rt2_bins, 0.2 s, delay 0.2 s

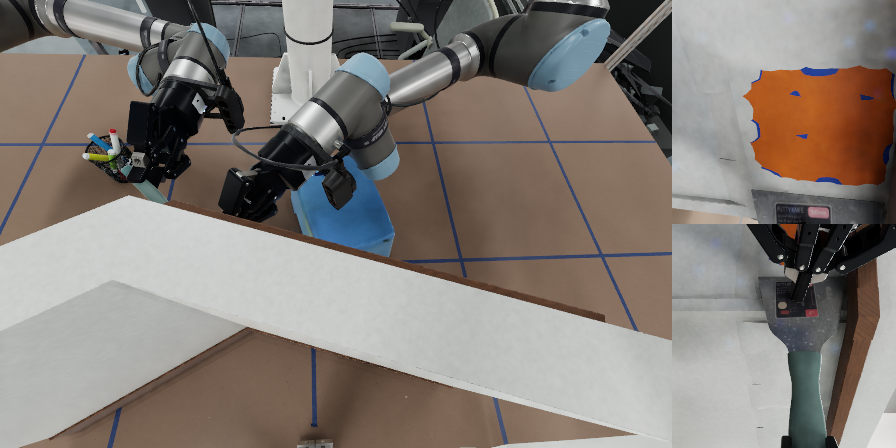R 565 -235 350, 98 -17 1, -1 0 100, 26. L 652 -123 347, 69 -69 -22, 15 -16 98, 1. Camera 803 9 703, -41 7 -91, 6 100 5

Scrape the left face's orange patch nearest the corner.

0 130 134 128 128 128 128 255 130 134 128 128 128 128 252
